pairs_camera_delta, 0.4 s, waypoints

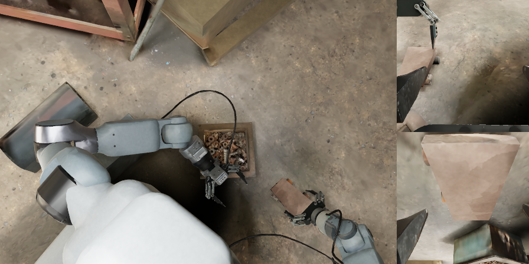R 345 244 1350, -33 -21 92, -72 69 -10, 101. L 126 210 1249, 65 71 27, -72 69 -11, 101. Camera 1455, 0 -17 -98

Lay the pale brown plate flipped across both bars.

R: position x=+9 y=+0 z=-39 rotation rx=+0.3 ry=+0.1 rz=-0.1 grip=+1 | L: position x=+0 y=+0 z=+0 rotation rx=-0.1 ry=-0.1 rz=+0.0 grip=+1
